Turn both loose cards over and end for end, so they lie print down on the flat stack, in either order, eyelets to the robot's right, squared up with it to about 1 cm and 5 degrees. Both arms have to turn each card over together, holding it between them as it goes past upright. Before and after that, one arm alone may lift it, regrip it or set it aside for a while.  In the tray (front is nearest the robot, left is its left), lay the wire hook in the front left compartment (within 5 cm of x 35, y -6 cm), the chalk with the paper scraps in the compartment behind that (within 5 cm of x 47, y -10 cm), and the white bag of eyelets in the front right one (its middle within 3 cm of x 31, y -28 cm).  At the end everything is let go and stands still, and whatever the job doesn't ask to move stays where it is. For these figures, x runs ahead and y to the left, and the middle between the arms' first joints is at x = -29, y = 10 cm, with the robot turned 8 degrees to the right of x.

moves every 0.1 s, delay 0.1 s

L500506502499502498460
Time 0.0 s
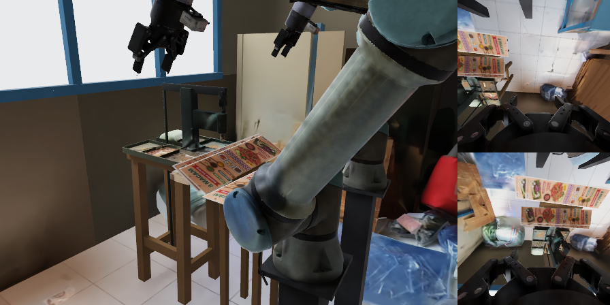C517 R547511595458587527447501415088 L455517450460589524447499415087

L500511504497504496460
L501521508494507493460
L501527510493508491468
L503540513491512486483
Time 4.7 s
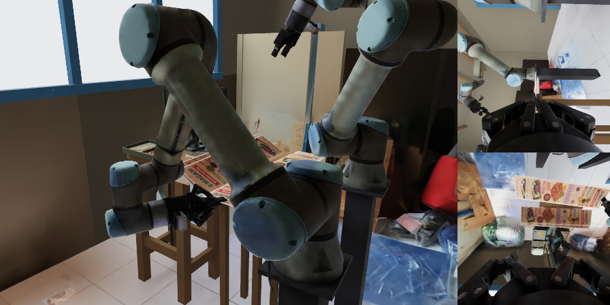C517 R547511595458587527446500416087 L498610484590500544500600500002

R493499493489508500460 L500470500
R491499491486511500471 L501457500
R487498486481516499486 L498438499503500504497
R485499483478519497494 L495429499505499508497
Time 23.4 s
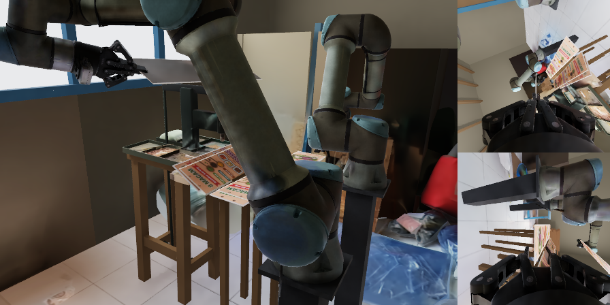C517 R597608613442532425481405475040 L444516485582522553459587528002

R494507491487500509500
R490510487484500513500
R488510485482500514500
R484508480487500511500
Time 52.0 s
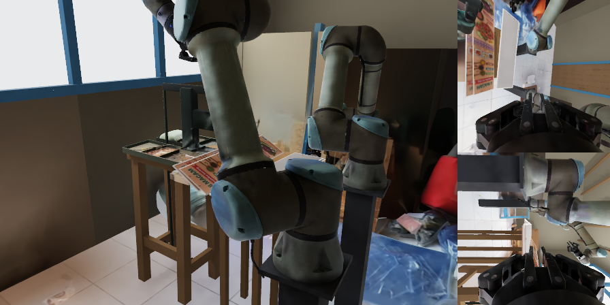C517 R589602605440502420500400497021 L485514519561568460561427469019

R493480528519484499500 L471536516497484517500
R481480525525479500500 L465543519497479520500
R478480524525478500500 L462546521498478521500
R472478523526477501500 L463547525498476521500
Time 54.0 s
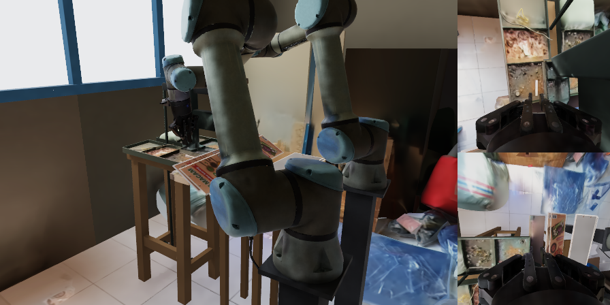C517 R503575619505599488586490450021 L461591572511598517566479573019

R457529473509489506500 L502506501
R476540478504495503500 L501502500
R487541483 L501502500
R497531490 L501502501
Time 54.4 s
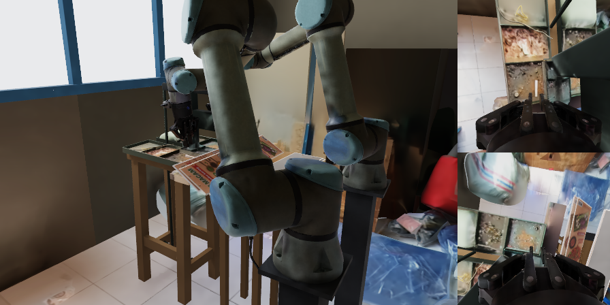C517 R491587610500600497591499458021 L461592573511598517566480573019

R498521493 L501502500
R500510497
R500506498
R500502500
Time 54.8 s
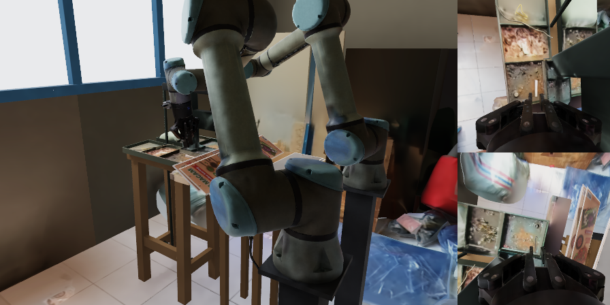C517 R491592609500600497591498458021 L462593573511598517566480573019

hold
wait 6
R501505501499500500492 L499504503
R501510501499500500492 L499509505
R501520502499500501492 L499518509500499500500
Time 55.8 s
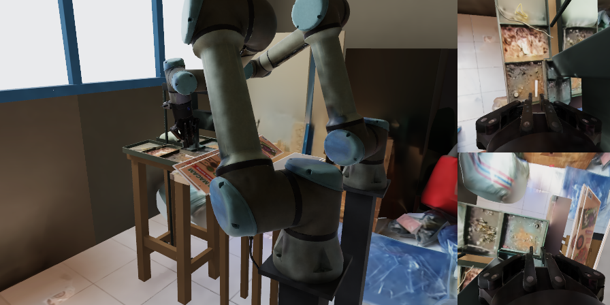C517 R491594609501600496591498458013 L461594573511598517566480573019

R501526503498500502500 L499523511500498500500
R502528502 L500525510
R501525501 L500522507
R501519499 L501517504
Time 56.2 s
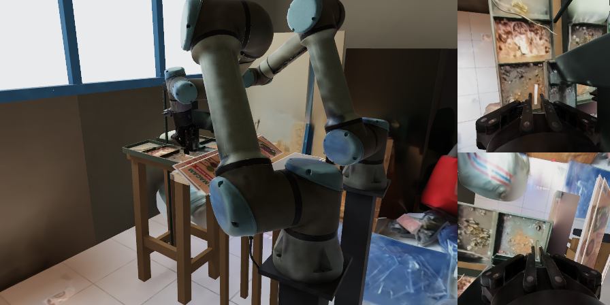C517 R491603609499600494591499458012 L461602577511598517564480574019

R500514499 L501514502
R500508499 L501508501
R500506499 L501506501
R500503500 L501502501
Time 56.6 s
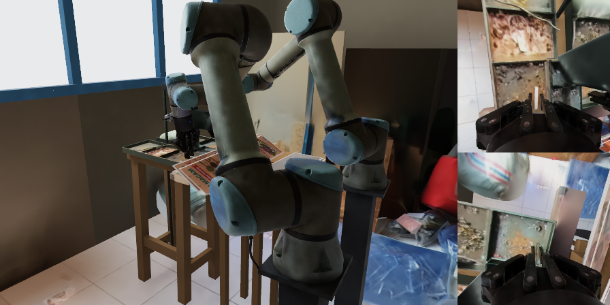C517 R491606609499600494591499458012 L462606577511598517564480574019

R500502500
hold
hold
hold
R500500500500500500488 L500501500
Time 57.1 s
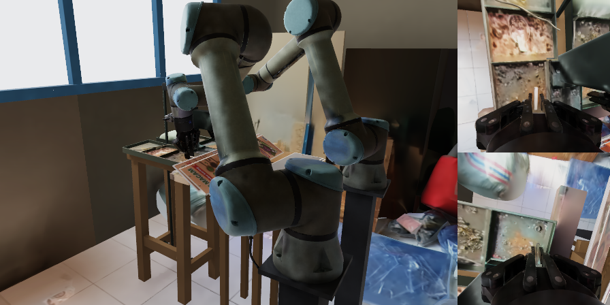C517 R491607609499600494591499458012 L462606577511598517564480574019

R500500500500500500488 L500502500
R500500500500500500489 L500502500500500500480
L500502500500500500480
L500502499500500500480
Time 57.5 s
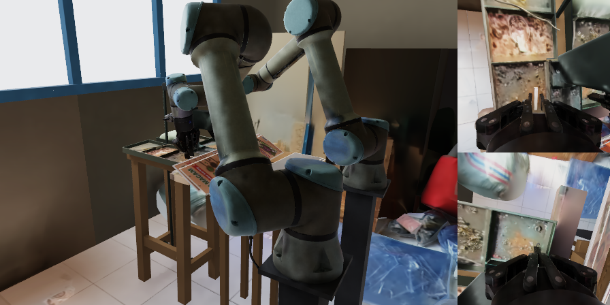C517 R491607609499600494591499458001 L462607577511598518564480574007

L500501499500500499492
L501501499500500499492
L501501499500500499492
hold
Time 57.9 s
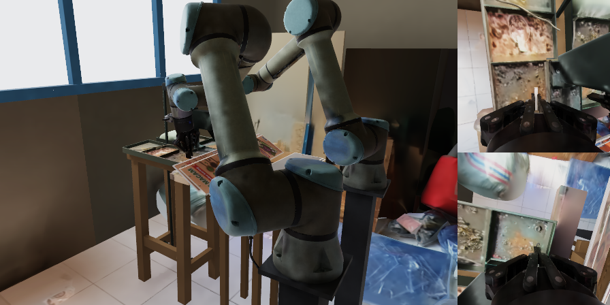C517 R491607609499600494591499458001 L462607578512598518564479574007

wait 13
R501494500 L499495498
R502488501 L498488497
R503471503 L490474497
R503458506 L481461501
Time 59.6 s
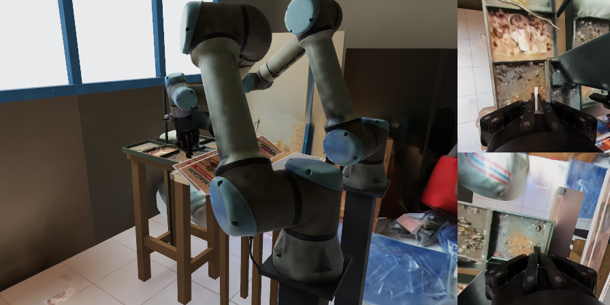C517 R492603609499600494591498458001 L461604577512598517564479574007

R505439508 L462467510
R506430509 L449478518
R509427507 L440492524
R510431505 L441498524
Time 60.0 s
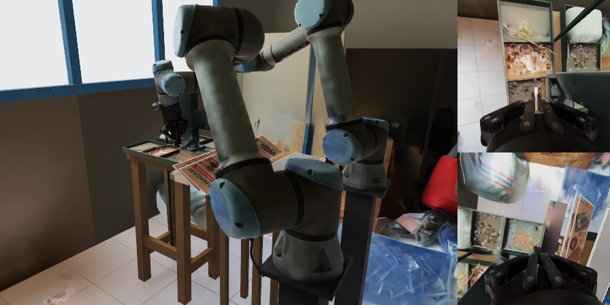C517 R494580612499600494591498458001 L445594582512598518564479574007

R510444502 L449508523
R509453501 L456514521
R507471500 L476524514
R505479500 L490528509
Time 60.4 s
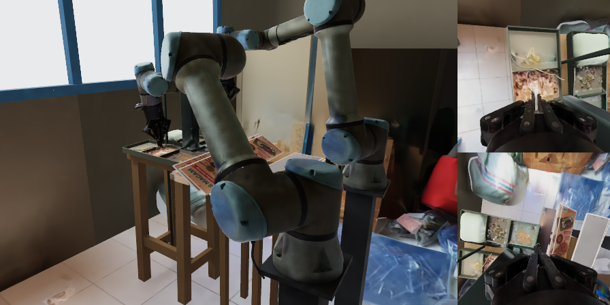C517 R497562612499600494591499458001 L429599590512598518564479574007

R502491500 L501525504
R501495501 L502519504
L501509502
L501504501
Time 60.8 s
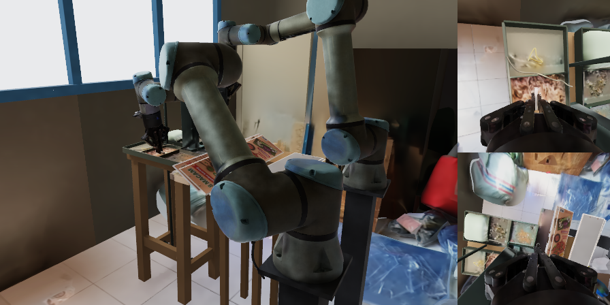C517 R498560612499600494591499458001 L429606591512598518564479574007

hold
hold
R499496502501502500499 L500499500499500500514
R497493503501504500499 L500498500499500500512
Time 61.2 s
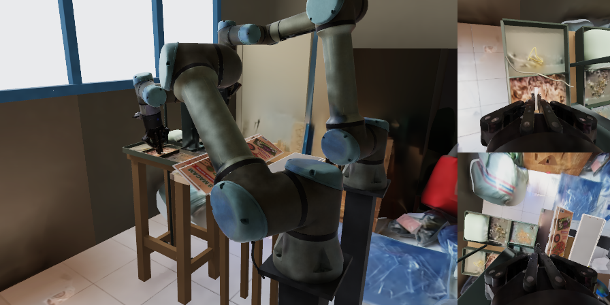C517 R498559612499600494591499458001 L429606591512598518564479574007

R493484506500511500499 L498493499500500500512
R490477508500515500499 L497488497500500500505
R486466512500523500499 L494473492
R484460514501527500499 L490460488
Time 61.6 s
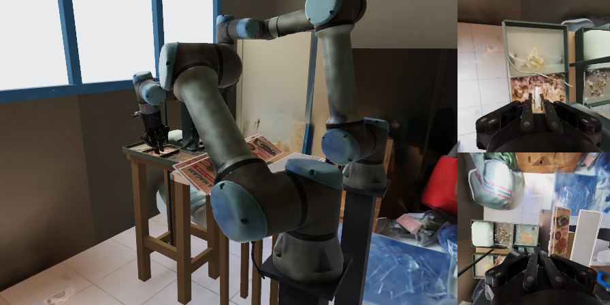C517 R495551616498600496582499442001 L429603590512598516564480574020

R482454512500532500499 L481453472503500499500
R482454510500533500499 L473455459504499497500
R479457501501533499499 L468462444506498495540
R476461494502533497499 L467469440507498495540
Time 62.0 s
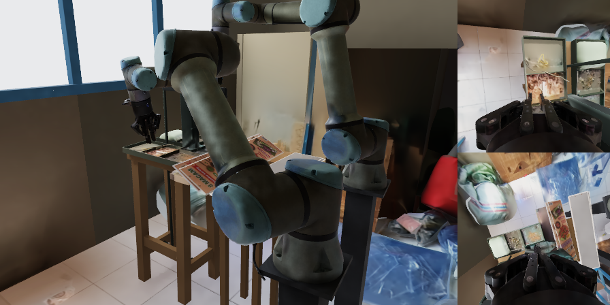C517 R488534620496600498551500414001 L420588577515597520562475574020

R473469482504533494499 L469475435508498495540
R471474476506533493499 L470476434509497495540
R467481464509531492499 L475477432510497495540
R465484458511530492499 L477477431510497496530
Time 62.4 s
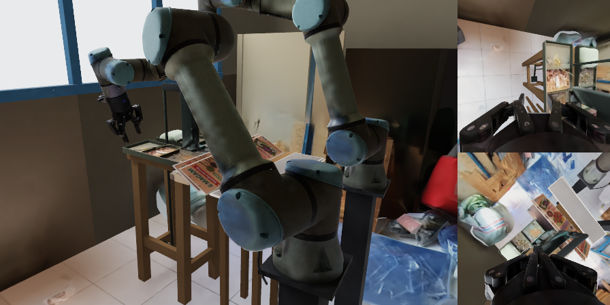C517 R478523612505600505512504401002 L409580553521593531557462573069

R463488448514529492499 L482477430510497497518
R462491443517528493499 L484477429510497498506
R461498437520526496499 L490477428511497498500
R461503436522525498499 L492477429512496499500
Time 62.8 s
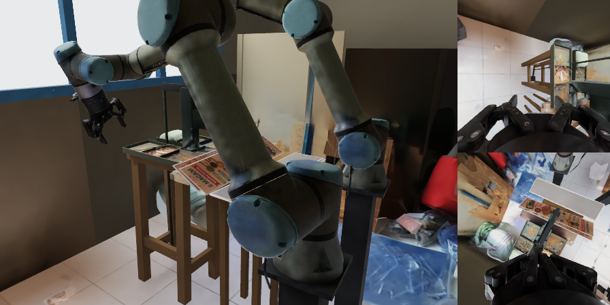C517 R464519592518596521477525406002 L403573527523587543553451569087

R461517437523522501499 L497479434511496499500
R460529441522520503499 L499481440510497500500
R466551455517514503499 L502485453508498500500
R471564468513510502499 L502487462507498501500
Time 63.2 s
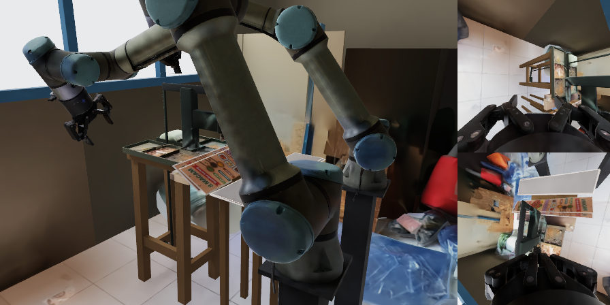C517 R450528570524588541454548425002 L403566505522580555550442565087

R484576485507505499499 L502491476505498501500
R491580494503503498499 L501493482504499501500
R500582502500501497499 L501496492
R503582502500500497499 L500497496
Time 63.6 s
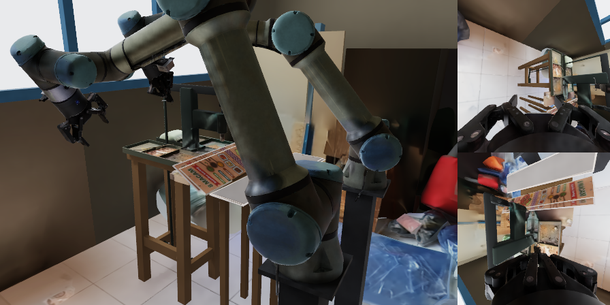C517 R446556567527585545452553430002 L403564498521578560549439562087

R508582504500500497499 L500498499
R511582505500501497499 L500498500
R512577509 L500498500
R511573510 L500498500
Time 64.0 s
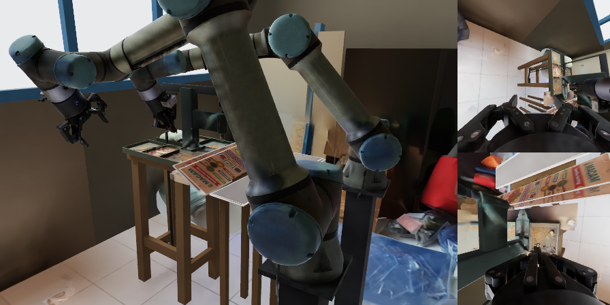C517 R449585569530584545453554431002 L403564498521577560549439562087

R510560510
R509550508
R506532504
R503523502
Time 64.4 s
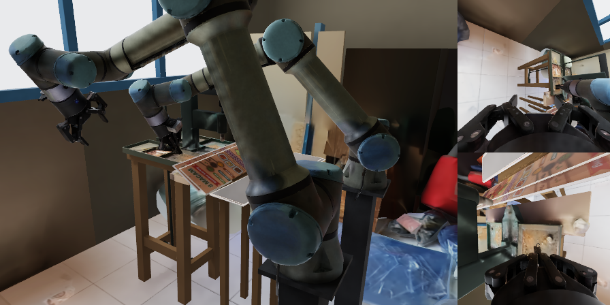C517 R452604572530584545453554431002 L403564498521577560549439562087

R501511500
R500506500
hold
hold
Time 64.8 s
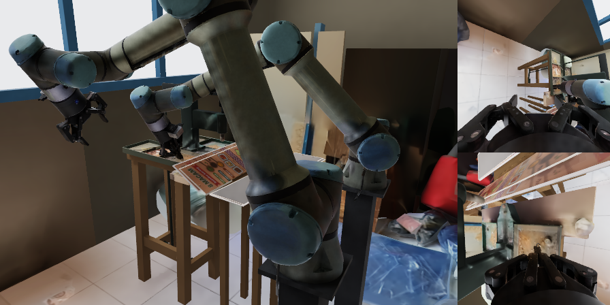C517 R452606572531584545453554431002 L403564498521577560549439562087

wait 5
R501499500500500500514
R500498499500500500513
R500498500500500500512
hold
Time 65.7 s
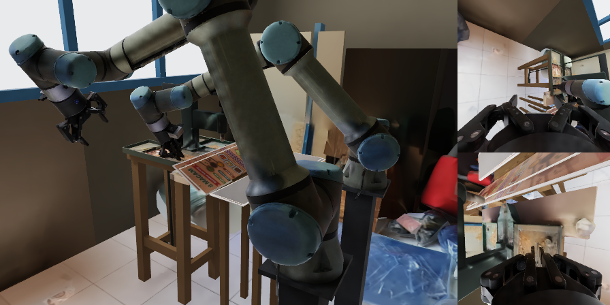C517 R452606572531584545453555431014 L403564498521577560549439562087

R497493500
R494487500
R487469500500499501500
R483457499
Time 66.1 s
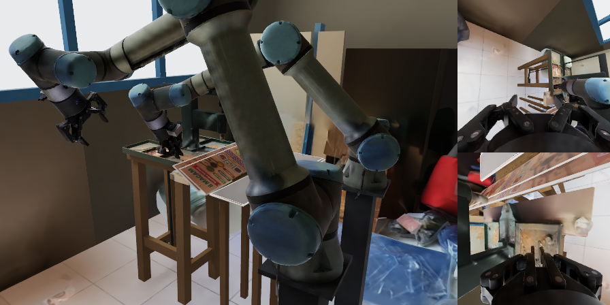C517 R450602572531584545453555431014 L403564498521577560549439562087

R479437498500499503500
R479427497500500503500
R482418495500500503540
R486417494500499503540
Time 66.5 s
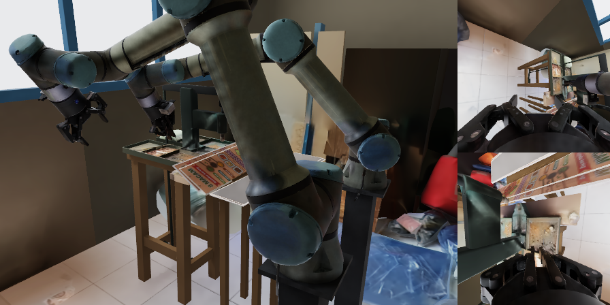C517 R443578571528585545452553430016 L403564498521577560549439562087

R493416495499499503540
R499416496499498503540
R508418503496497502540
R514420509494495501529
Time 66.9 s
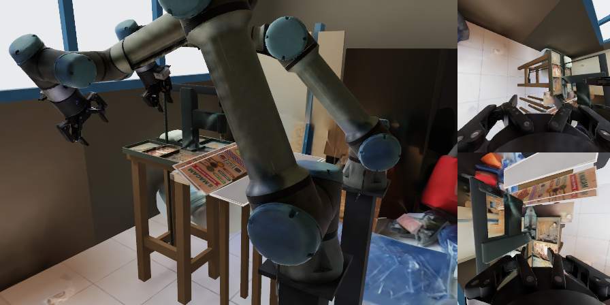C517 R442548570525586544452551428066 L403564498521577560549439562087

R523427524490491501517
R528433534487487501500
R534450552484481502500
R534462560482477503500
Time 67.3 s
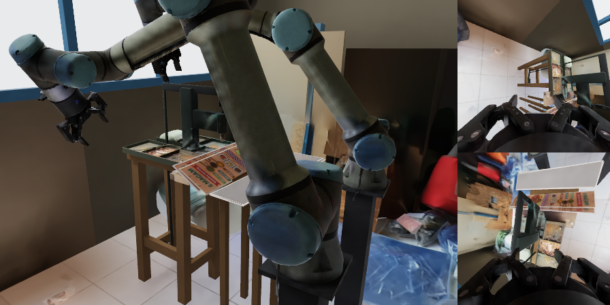C517 R451524582518592533464538415082 L403564498521577560549439562087

R535479568484473505500
R534488569486471507500
R531499568490469508500
R528502566493468510500
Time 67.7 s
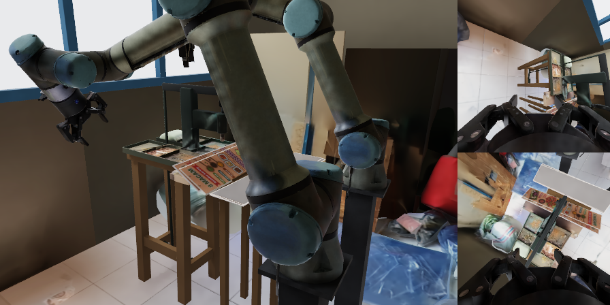C517 R464520607502598519496519402082 L403564498521577560549439562087

R521509561497467510500
R516514558500467510500
R503526553503467507500
R494534550505467506500
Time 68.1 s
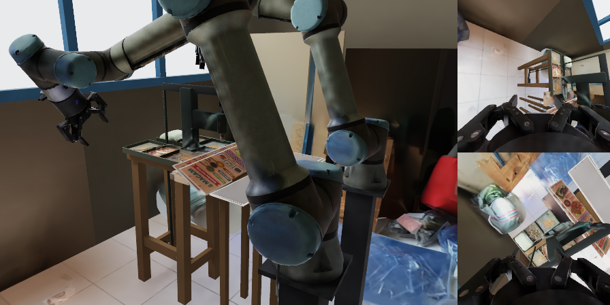C517 R470525629483598514534519408082 L403564498521577560549439562087

R477548540505470503500
R467558533505472501500
R459565523504476499500
R458566519504478499500
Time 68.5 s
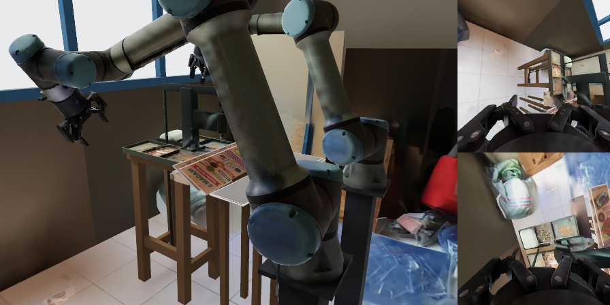C517 R460545642477596512565525428082 L403564498521577560549439562087

R459568515503482498500
R460570513502484498500
R465568510501489497500
R469565508499493496500
